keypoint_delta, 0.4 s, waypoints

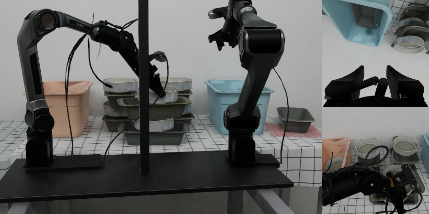R 231 65 1311, -1 54 84, -98 18 -13, 42. L 1 220 1214, 59 80 14, -22 -1 98, 5. Camera 414, 0 22 98, 100 0 0

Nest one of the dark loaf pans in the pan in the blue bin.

R469496509449519494472529459 L479446503495500507495501517
